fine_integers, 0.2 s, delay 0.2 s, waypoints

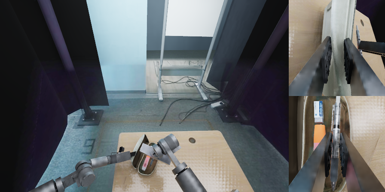R 483 -67 75, 40 -3 -91, -38 -91 -14, 9. L 493 56 83, 46 -75 -49, -26 -63 73, 13. Base. Camera 58 1 906, 77 -1 -63, -1 -100 0
48339,-6721,7466,-29507,6297,-6311,919,49251,5559,8332,21519,-411,6815,1314,0,0,0

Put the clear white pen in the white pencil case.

48349,-6754,7467,-29468,6123,-6424,477,49217,5581,8278,21548,-407,6809,933,-1,-3,-5
